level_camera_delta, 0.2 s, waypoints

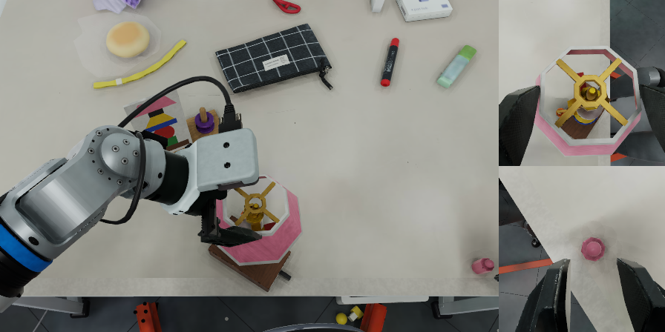R 394 615 126, -45 86 26, 52 1 85, 39. L 2 421 160, 72 70 4, 7 0 -100, 75. Camera 671, 0 90 44, 100 0 0

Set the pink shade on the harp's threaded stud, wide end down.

R506500497499501498501 L499510501500500501460
